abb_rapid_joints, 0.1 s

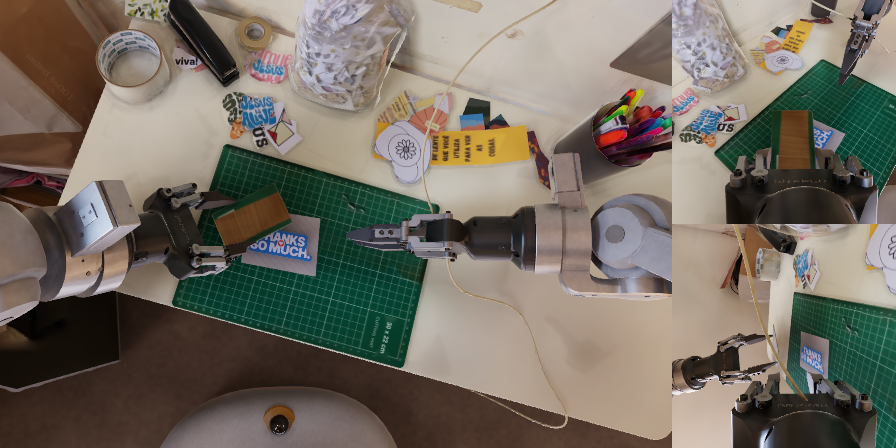R joints 14 37 -102 86 133 -29 -39, 412 -93 85, 7 93 -37, -2 -37 -93, 33. L joints 0 -31 70 -109 -63 27 8, 432 46 69, 27 -60 -75, -91 -42 1, 53. Camera 303 2 700, 20 -11 -97, -2 -99 11
T_ROB_R: MoveAbsJ [14.0,37.0,-102.1,86.1,133.0,-29.3,-39.4], vmax, fine, tool0;
T_ROB_R: g_MoveTo 32.6;
T_ROB_L: MoveAbsJ [-0.1,-31.1,69.9,-109.1,-62.9,27.0,8.0], vmax, fine, tool0;
T_ROB_L: g_MoveTo 53.4;

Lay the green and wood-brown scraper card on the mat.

T_ROB_R: MoveAbsJ [14.1,37.0,-102.2,86.1,133.0,-29.3,-39.4], vmax, fine, tool0;
T_ROB_R: g_MoveTo 31.9;
T_ROB_L: MoveAbsJ [-3.0,-33.9,72.8,-104.0,-56.6,21.9,18.5], vmax, fine, tool0;
T_ROB_L: g_MoveTo 42.0;
